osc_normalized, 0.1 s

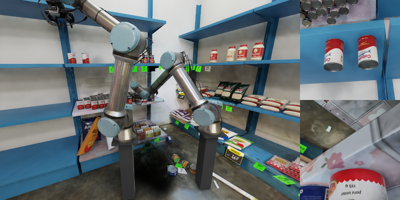R 583 126 447, 71 -35 -61, 44 90 0, 77. L 199 656 1051, 84 14 -53, -17 99 0, 66. Camera -771 231 794, 96 -12 -26, -13 -99 -1

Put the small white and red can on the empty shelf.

[0.002, -0.002, 0.001, 0.006, -0.003, -0.001, 0.15, 0.000, 0.000, 0.000, 0.000, 0.000, 0.000, -0.52]
